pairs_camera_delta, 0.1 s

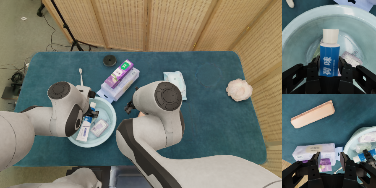R -31 31 666, -29 8 95, -71 65 -27, 42. L -266 110 787, -2 37 93, 98 18 -5, 37. Camera 854, 0 -37 -93

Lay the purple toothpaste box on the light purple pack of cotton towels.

R: position x=-2 y=+2 z=-4 rotation rx=+0.3 ry=-0.6 rz=-0.7 grip=-1 | L: position x=+3 y=-1 z=+18 rotation rx=+0.0 ry=+0.5 rz=-0.8 grip=-37
